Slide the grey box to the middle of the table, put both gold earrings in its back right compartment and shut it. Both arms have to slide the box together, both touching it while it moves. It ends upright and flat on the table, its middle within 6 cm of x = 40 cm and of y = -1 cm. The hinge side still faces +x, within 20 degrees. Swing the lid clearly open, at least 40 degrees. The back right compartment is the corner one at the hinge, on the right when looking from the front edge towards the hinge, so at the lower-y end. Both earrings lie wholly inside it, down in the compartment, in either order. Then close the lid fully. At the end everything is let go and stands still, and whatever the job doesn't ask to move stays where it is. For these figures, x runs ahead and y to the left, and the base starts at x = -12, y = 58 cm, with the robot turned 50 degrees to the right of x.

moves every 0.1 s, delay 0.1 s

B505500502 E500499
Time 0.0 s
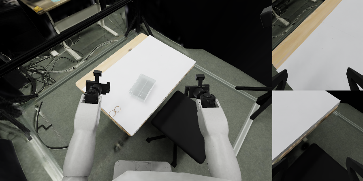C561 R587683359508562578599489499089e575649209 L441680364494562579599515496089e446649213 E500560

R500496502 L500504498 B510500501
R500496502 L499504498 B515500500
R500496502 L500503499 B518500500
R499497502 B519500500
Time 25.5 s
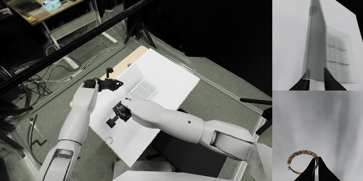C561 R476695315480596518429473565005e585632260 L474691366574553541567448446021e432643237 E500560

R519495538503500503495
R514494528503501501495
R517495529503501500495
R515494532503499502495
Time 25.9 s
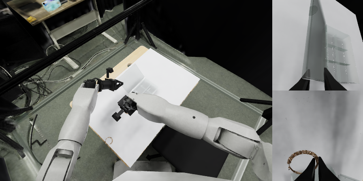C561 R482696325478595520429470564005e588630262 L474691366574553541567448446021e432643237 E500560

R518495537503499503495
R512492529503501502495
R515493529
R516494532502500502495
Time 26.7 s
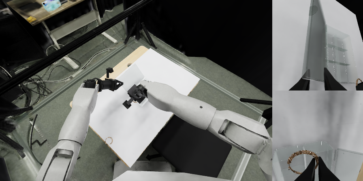C561 R493696344472593523430464561005e592626266 L474691366574553541567448446021e432643237 E500560

R518494537503499503495
R513492528
R514491529503501501495
R515493532503500502495
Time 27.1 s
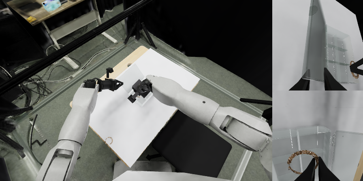C561 R499696354469592525430461560005e593624268 L474691366574553541567448446021e432643237 E500560

R518494537503500502495
R512492528
R510490528503500501495
R510492528503499502495
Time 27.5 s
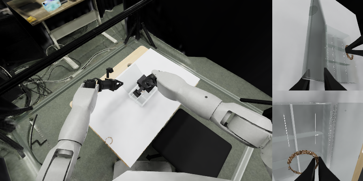C561 R506696363468591526431458559005e594622270 L474691366574553541567448446021e432643237 E500560

R514494530503500502495
R511493526
R505491518
R502495514502500501495
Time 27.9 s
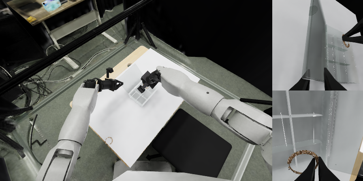C561 R513698371467590528431457558005e594620272 L474691366574553541567448446021e432643237 E500560

R499499512
R500501511502499502495
R501499510
R502498510
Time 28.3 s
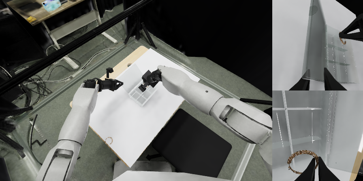C561 R513700373464589528432455557005e592620273 L474691366574553541567448446021e432643237 E500560

R501497510
R499497510
R499496510
R498495508
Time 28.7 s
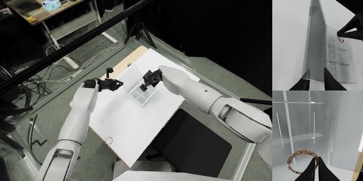C561 R514701375464589528432455557005e592620274 L474691366574553541567448446021e432643237 E500560

R498493507
R497493506
R497492505
R497492505
R498493505
R499494505
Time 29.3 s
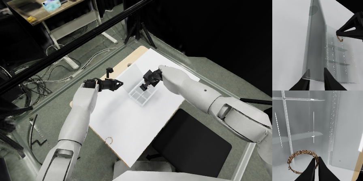C561 R514701376465589529432455557005e591619274 L474691366574553541567448446021e432643237 E500560

R499496503
R499498501
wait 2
R496505502500501501495
R492510504500503501495
